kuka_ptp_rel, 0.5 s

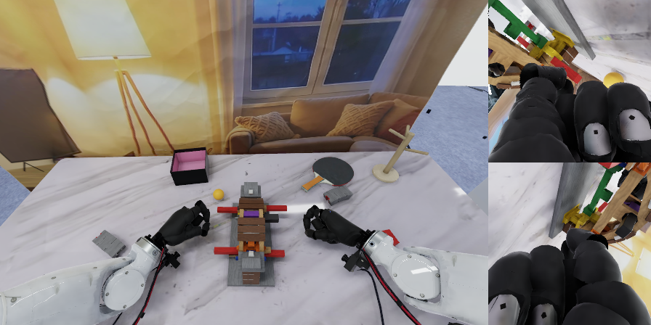R joints -28 -34 -29 -82 32 -32 -30, 454 -166 90, 0 93 -37, -94 13 33, 0, tips -44 -125 185, -36 -129 188, -50 -116 104, -25 -109 113, -14 -106 107. L joints 47 -46 9 -73 -7 -21 47, 483 98 84, 19 -95 -25, 98 18 5, 0, tips -10 133 200, -4 126 193, -23 116 122, -2 109 119, 11 106 112. Camera 164 -9 619, 72 1 -69, 0 -100 -2

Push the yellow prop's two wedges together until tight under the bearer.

R: PTP_REL {A1 0.29, A2 -8.15, A3 2.03, A4 12.78, A5 7.00, A6 -2.71, A7 7.06}
L: PTP_REL {A1 0.76, A2 -7.64, A3 -2.90, A4 12.36, A5 -3.32, A6 -5.11, A7 -0.24}
